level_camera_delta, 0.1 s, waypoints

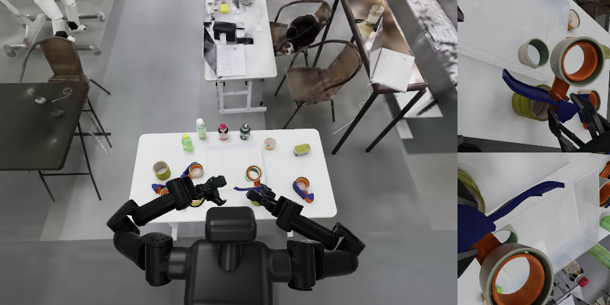R 136 1305 505, -28 67 68, 49 -51 71, 44. L -54 1272 489, 56 76 32, 36 12 -92, 107. Camera 1474, -2 87 49, 100 2 0

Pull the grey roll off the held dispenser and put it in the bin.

R472517474485484506456 L544480512505521500499
